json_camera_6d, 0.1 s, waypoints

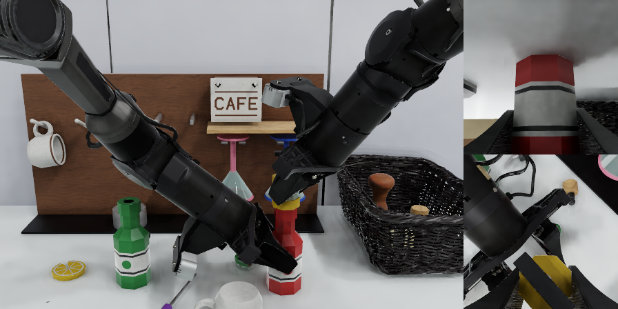R 71 44 608, -47 66 58, 63 -21 75, 34. L 66 135 636, 76 59 26, -10 -29 95, 44. Camera 355, 0 -96 -28
{"right": {"position": [0.071, 0.044, 0.608], "rotation": [-0.614, -0.719, 0.325, 0.634, -0.206, 0.745], "gripper": 0.034}, "left": {"position": [0.066, 0.135, 0.636], "rotation": [-0.641, 0.750, 0.164, -0.096, -0.290, 0.952], "gripper": 0.044}}

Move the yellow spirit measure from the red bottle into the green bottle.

{"right": {"position": [0.072, 0.017, 0.598], "rotation": [-0.618, -0.718, 0.320, 0.629, -0.208, 0.749], "gripper": 0.022}, "left": {"position": [0.066, 0.135, 0.636], "rotation": [-0.642, 0.747, 0.173, -0.086, -0.294, 0.952], "gripper": 0.032}}
